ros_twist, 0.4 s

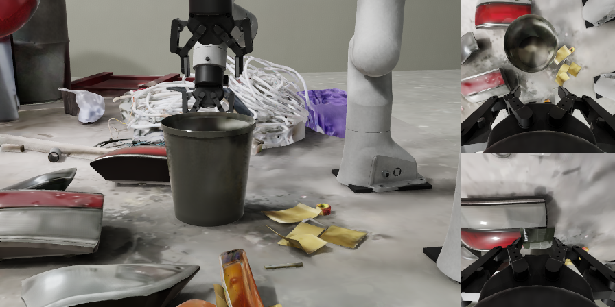R 398 -345 142, 10 40 -91, -97 24 0, 66. L 436 34 327, -3 -8 -100, -96 27 1, 85. Camera 569 1007 447, -16 -95 -27, -99 17 0

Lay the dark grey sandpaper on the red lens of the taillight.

right_twist: {linear: {x: 0.250, y: 0.013, z: -0.001}, angular: {x: 0.00, y: 0.00, z: -0.03}}
right_gripper: {position: 0.052}
left_twist: {linear: {x: 0.000, y: 0.000, z: 0.000}, angular: {x: 0.00, y: 0.00, z: 0.00}}
left_gripper: {position: 0.085}
